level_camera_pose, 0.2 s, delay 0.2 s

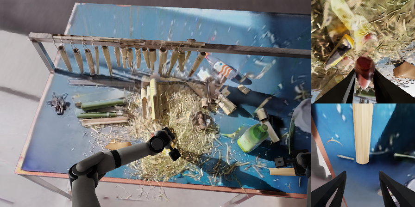R 641 1136 311, 27 96 -1, 1 1 100, 57. L 13 1140 435, -19 96 22, -77 0 -64, 28. Camera 1220, 0 87 49, 100 0 0
R660784328527596499501501600057 L503785359481596522423500436028

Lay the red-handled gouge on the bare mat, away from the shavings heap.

R660784328527596499501501600058 L503781358480595523424500435000
